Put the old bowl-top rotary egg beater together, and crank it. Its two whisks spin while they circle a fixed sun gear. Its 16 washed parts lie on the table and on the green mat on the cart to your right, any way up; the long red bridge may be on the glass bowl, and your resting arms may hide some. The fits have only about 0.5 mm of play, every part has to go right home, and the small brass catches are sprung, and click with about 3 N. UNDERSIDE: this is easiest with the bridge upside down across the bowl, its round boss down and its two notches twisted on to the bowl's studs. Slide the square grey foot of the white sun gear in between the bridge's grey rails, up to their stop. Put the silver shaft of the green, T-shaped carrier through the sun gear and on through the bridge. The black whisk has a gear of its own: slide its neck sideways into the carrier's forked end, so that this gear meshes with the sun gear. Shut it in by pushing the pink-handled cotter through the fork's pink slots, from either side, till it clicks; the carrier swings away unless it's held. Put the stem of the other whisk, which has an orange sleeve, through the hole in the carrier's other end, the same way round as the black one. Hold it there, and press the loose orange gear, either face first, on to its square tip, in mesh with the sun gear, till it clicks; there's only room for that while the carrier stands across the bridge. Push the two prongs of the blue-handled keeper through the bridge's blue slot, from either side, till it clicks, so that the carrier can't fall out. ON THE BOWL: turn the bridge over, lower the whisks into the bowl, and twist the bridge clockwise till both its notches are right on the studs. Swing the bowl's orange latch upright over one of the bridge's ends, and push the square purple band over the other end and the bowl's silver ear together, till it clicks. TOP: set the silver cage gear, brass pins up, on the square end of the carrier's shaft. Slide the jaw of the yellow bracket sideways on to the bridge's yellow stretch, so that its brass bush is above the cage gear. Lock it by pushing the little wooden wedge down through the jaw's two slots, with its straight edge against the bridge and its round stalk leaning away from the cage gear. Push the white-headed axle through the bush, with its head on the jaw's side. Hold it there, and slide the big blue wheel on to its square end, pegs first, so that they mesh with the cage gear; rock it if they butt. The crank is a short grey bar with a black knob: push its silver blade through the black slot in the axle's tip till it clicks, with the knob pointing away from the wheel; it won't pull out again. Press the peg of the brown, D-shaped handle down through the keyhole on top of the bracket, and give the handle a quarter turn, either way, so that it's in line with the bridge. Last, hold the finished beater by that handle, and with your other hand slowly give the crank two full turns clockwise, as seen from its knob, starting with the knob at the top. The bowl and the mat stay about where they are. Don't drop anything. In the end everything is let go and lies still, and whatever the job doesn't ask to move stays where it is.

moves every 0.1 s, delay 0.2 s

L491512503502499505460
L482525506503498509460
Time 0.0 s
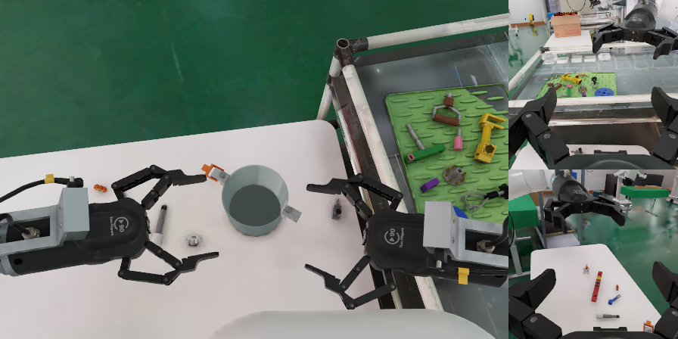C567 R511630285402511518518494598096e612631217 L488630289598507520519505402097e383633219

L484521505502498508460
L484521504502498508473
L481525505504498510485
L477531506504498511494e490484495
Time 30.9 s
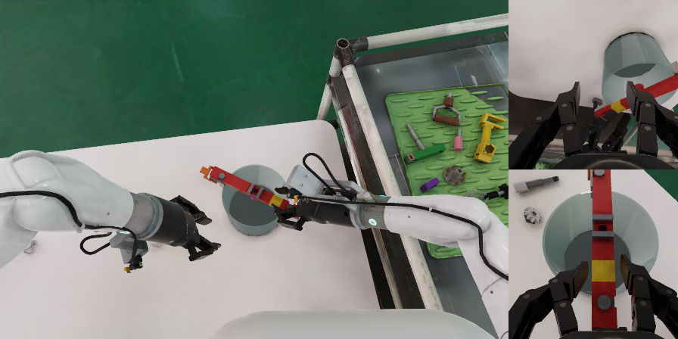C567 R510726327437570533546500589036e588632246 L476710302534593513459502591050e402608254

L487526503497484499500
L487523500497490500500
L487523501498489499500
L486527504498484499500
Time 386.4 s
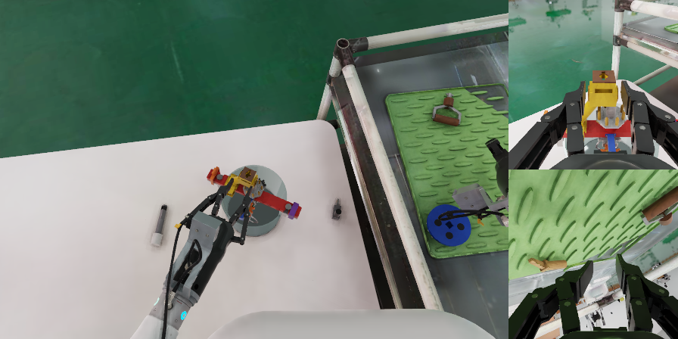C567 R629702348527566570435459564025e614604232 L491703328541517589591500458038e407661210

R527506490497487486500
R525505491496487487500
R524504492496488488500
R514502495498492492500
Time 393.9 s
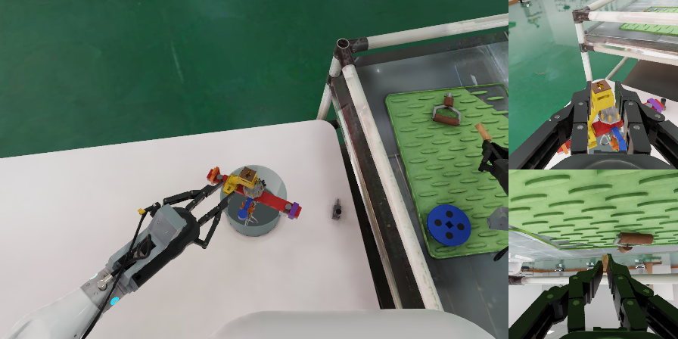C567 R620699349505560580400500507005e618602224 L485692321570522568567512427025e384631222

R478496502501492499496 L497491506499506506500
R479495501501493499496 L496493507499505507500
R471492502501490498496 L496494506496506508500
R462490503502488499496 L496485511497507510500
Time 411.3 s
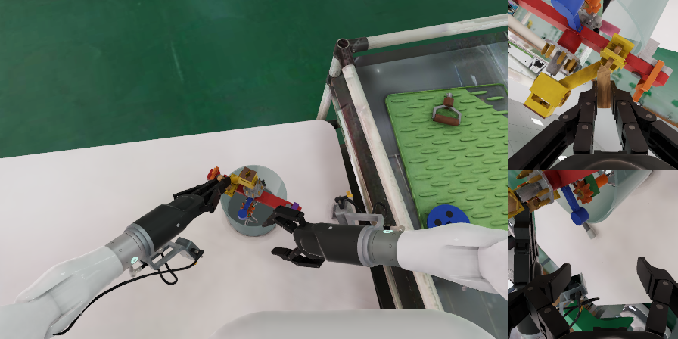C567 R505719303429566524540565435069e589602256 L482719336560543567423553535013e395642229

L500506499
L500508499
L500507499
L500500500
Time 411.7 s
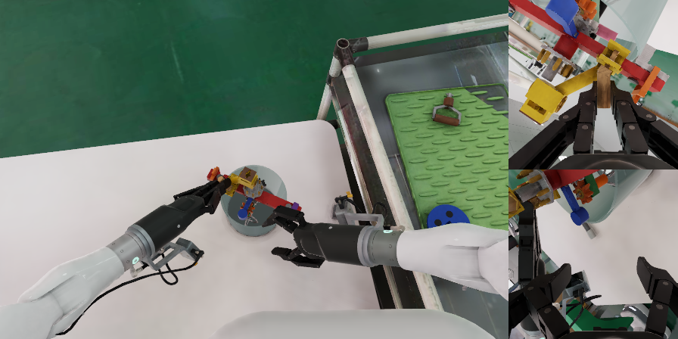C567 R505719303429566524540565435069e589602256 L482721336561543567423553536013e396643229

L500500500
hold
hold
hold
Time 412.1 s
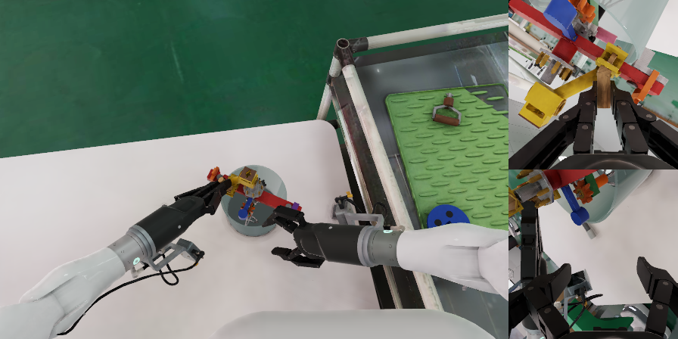C567 R505719303429566524540565435069e589602256 L483722336561543567423553535013e397643229

L500501500
L499502500
L499503500
L500504500
L500504500
L500500500
hold
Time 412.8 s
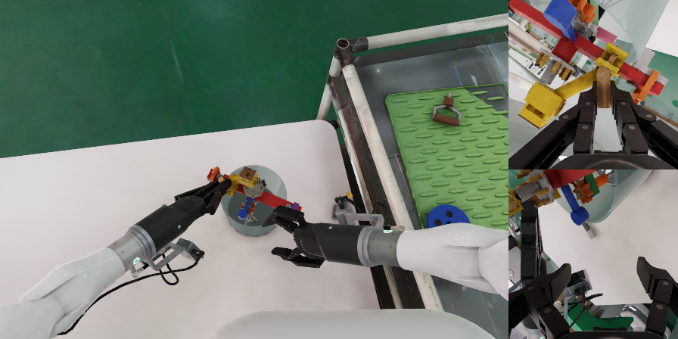C567 R505719303429566524540565435069e589602256 L483722337561543567423553536013e397643230

hold
hold
hold
L500501500500500500514
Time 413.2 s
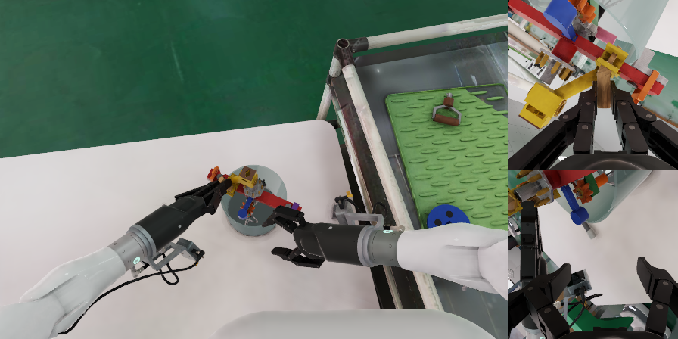C567 R505719303429566524540565435069e589602256 L483722337561543567423553535013e397643230

L500501500500500500512
L500500500500500500510
hold
hold
hold
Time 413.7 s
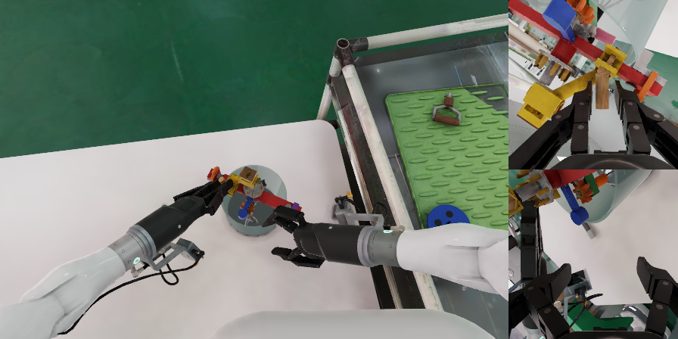C567 R505719303429566524540565435069e589602256 L483722336560543567423553535023e397643230

hold
L497497497
L494495494
L491496493
L493499496
L495499497
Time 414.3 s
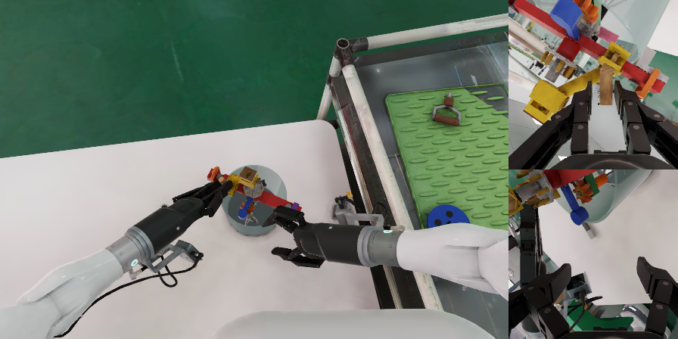C567 R505719303429566524540565435069e589602256 L482721335561543567423553536024e396642228

L495498496
L493497495
L493498495
L493498497
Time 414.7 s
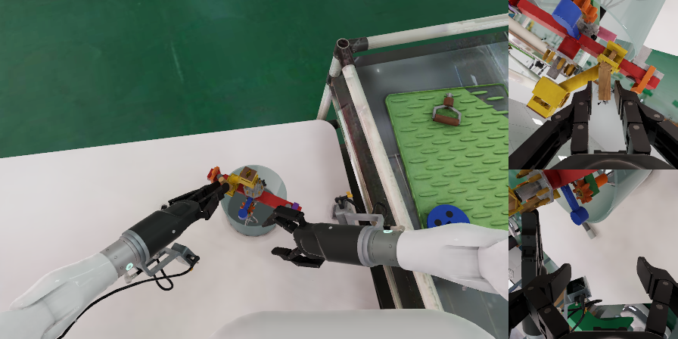C567 R505719303429566524540565435069e589602256 L480720333561543567423553536024e393641227

L496499498
L498500499
hold
hold
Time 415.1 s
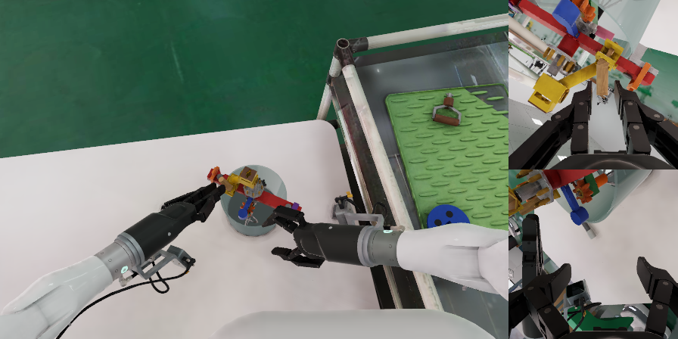C567 R505719303429566524540565435069e589602256 L479719332561543567423553536024e392641225

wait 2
L490494491
L481487481
L482492486
L479501487497500505500
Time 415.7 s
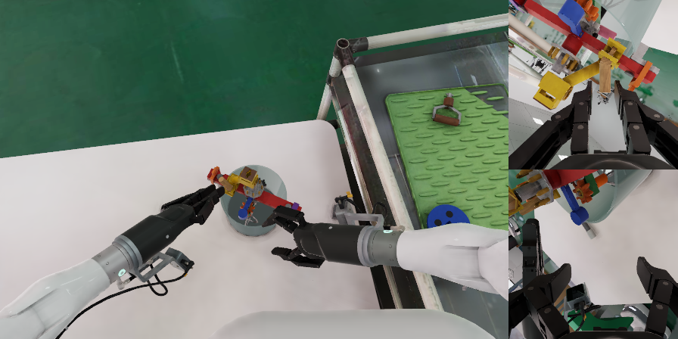C567 R505719303429566524540565435069e589602256 L477717329561543567423553536024e390639223

L475504483494502509500
L474502488495501509500
L473507493496501509500
L474515490494501508500
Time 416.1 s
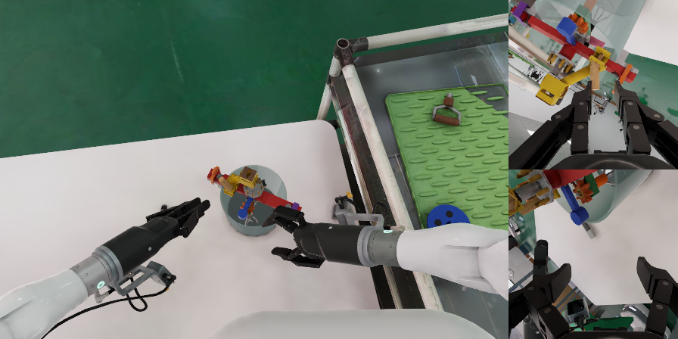C567 R505719303429566524540565435069e589602256 L467718322557552563419549533024e382630221

L469518492494501509500
L470520494495500510500
L471522496495500511500
L473523495494499510500
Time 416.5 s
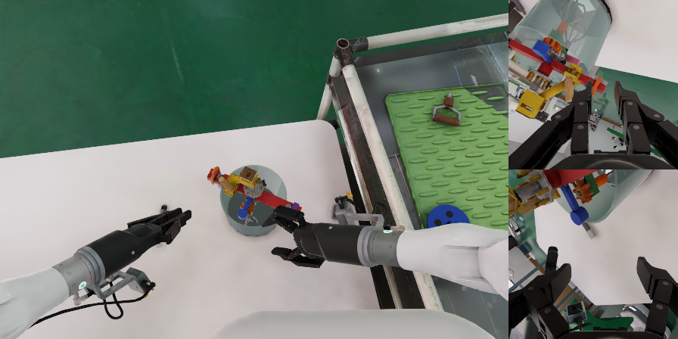C567 R505719303429566524540565435069e589602256 L458724318552563558415543530024e380621225

L476523498494499511500
L476526499493498512500
L481521500494498510500
L483523501495498512500
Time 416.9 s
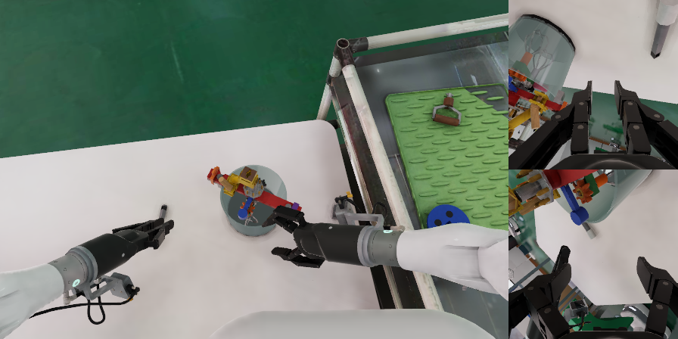C567 R505719303429566524540565435069e589602256 L447735315541575552409532525024e382615231

L482525503495497513500
L490517502496498509500
L493514504497497509500
L491515506498496511500
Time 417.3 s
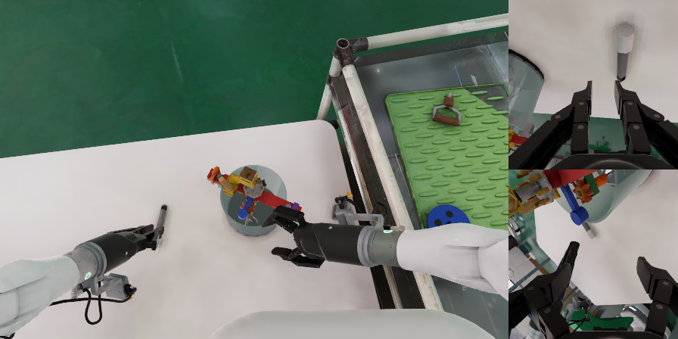C567 R505719303429566524540565435069e589602256 L440745314527584546404520519024e389613241

L496513505498498510500
L499508503499499506500
L498507504500499505500e508509503
L498506505501499504500
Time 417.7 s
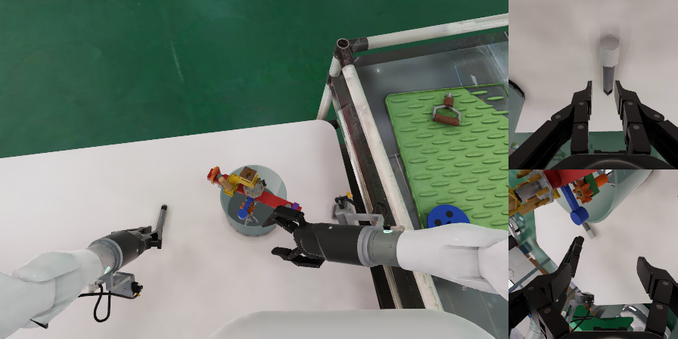C567 R505719303429566524540565435069e589602256 L438751315514589544401508515024e396614248

L501509501500498502500
L499508503501499502500
L500507504501499502500
L500507503500499503500
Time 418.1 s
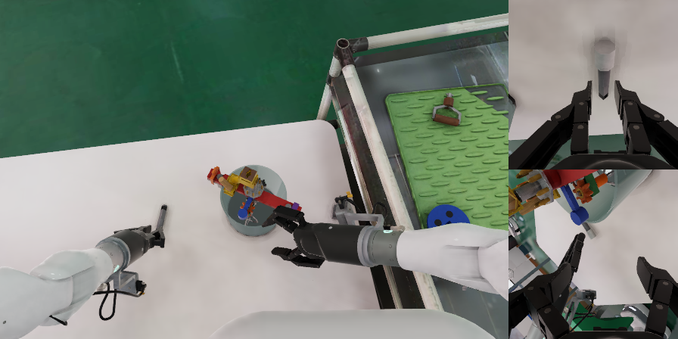C567 R505719303429566524540565435069e589602256 L437753316509589545401503514024e399618249

L501505503
L501502501
L498502499
L499501499
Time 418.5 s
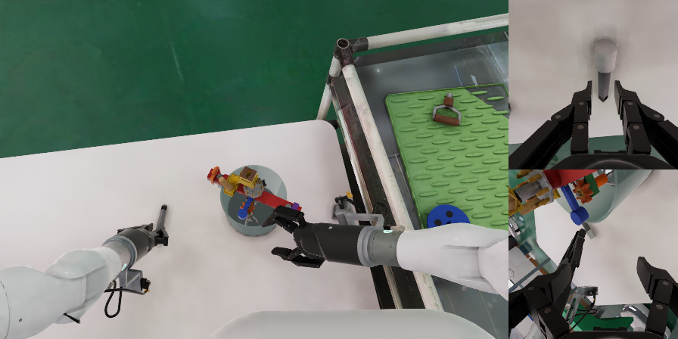C567 R505719303429566524540565435069e589602256 L437755318506589545401501513024e402620251

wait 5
L500505502
L500509504
L501511504
L503506502
L502505502501500500500
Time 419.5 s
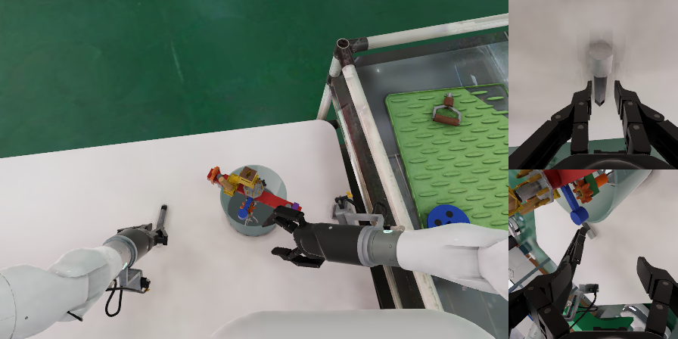C567 R505719303429566524540565435069e589602256 L436758319505589545401500512024e403622251

L502506503
L501507503
L503505505
L504505503
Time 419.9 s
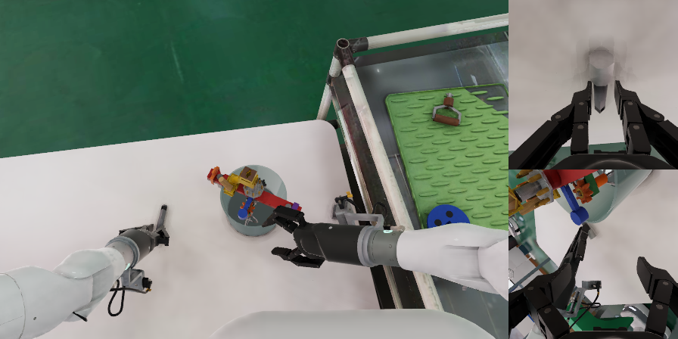C567 R505719303429566524540565435069e589602256 L436761320505589546401499512024e405624251

L503503502
hold
L501500500500500500476
L501500500500501500476
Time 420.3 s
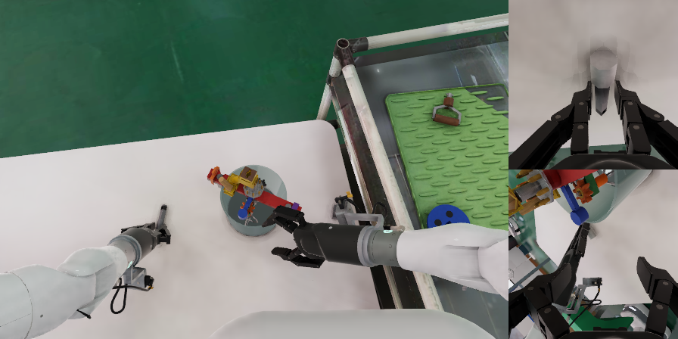C567 R505719303429566524540565435069e589602256 L437762320505589546401500512024e406625251

L501500500500501500485
L501500500500500499485
L501500500500500499485
hold
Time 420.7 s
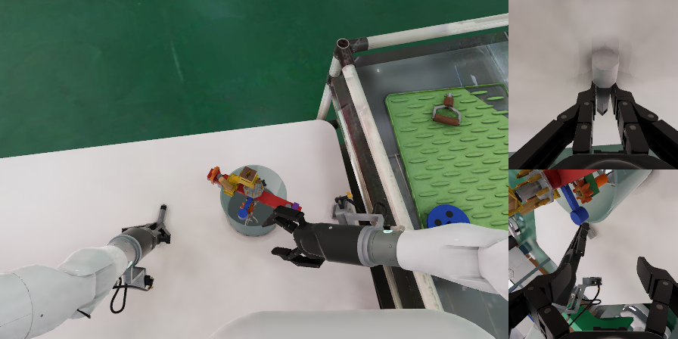C567 R505719303429566524540565435069e589602256 L437762321505589546401500512015e406625251

hold
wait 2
L499500500500500500518
L499500500500500500518
L499500500500500500516
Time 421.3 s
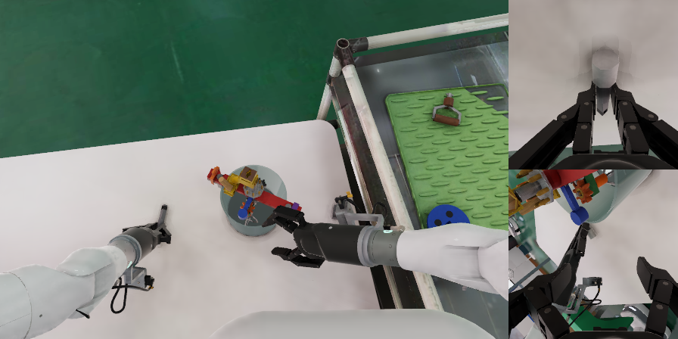C567 R505719303429566524540565435069e589602256 L437762321506589546401501512016e406625251

L500500500500500500505
hold
hold
hold
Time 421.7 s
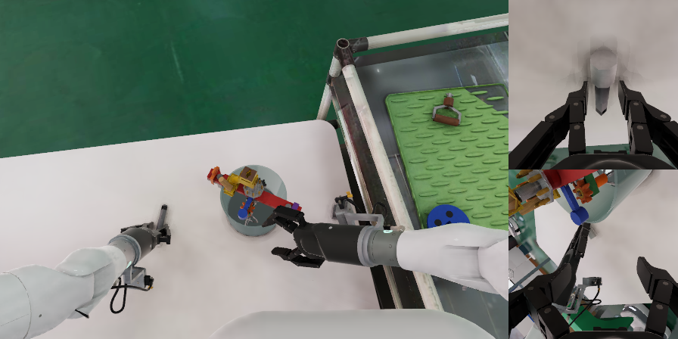C567 R505719303429566524540565435069e589602256 L437762321506589546401501512032e406625251

hold
L500498496497500501500
L499496493494500502500
L501493494493500501500
L502492497494500501500
L501493496494499501500
L502495495493499501500
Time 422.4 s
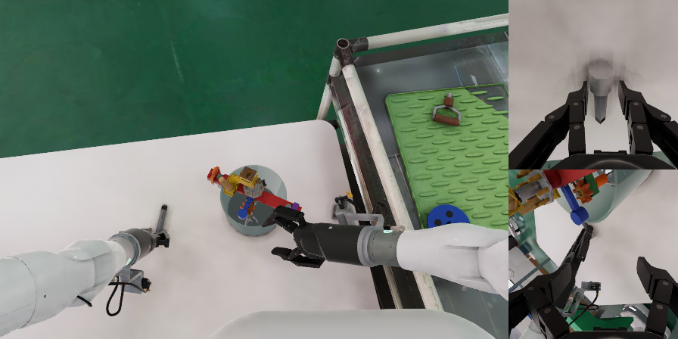C567 R505719303429566524540565435069e589602256 L436762316504593538401499513032e411619256

L502496497494499501500
L504495502498498500500e503497502
L503496499497498500500e496501498
L499498495495500501500
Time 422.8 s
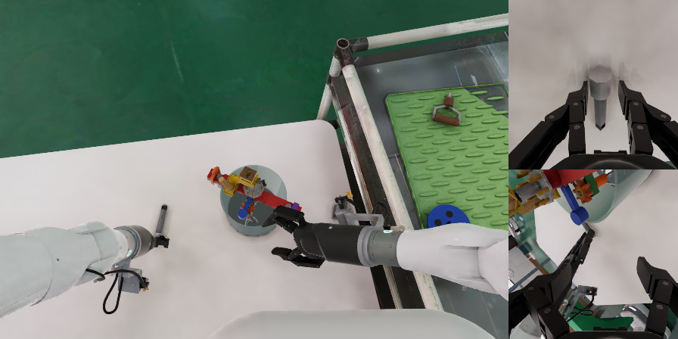C567 R505719303429566524540565435069e589602256 L436761314502596529401498513032e418613261

L498500491494497500500
L500500493495498500500
L500500496497499500500
hold
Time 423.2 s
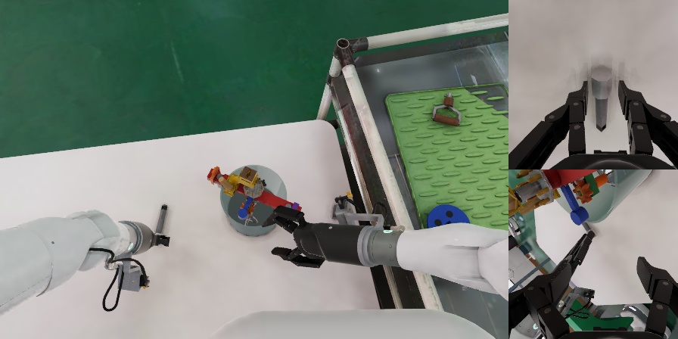C567 R505719303429566524540565435069e589602256 L436760311501597523401498513032e417614261

L502500499
hold
hold
L502495499
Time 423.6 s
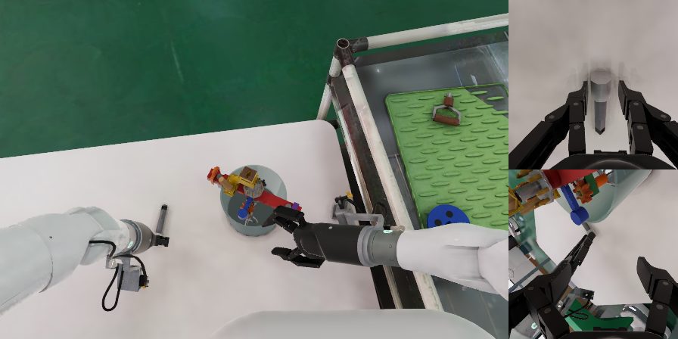C567 R505719303429566524540565435069e589602256 L435760311501598522401498512032e417614260

L503491498500500499500
L500495502
L497501506
L499504504
L501507501
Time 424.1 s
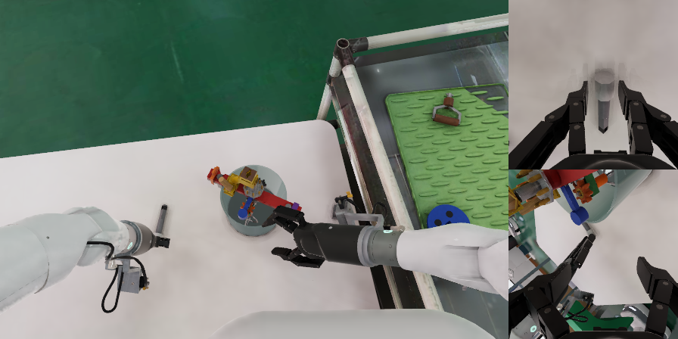C567 R505719303429566524540565435069e589602256 L436759311502598522401499513032e417613260

L502507502e499512496
L502506501e499511496
L499504500
L497501500
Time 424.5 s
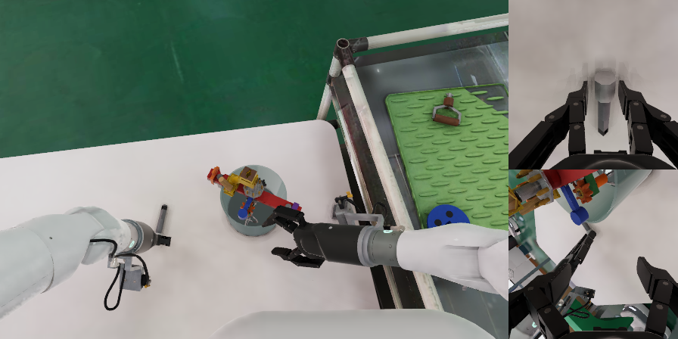C567 R505719303429566524540565435069e589602256 L437761312502598522401499513032e417616260

L498500500500500500467
L499500500500500500467
L499500500500500500478
L500500500500499500479
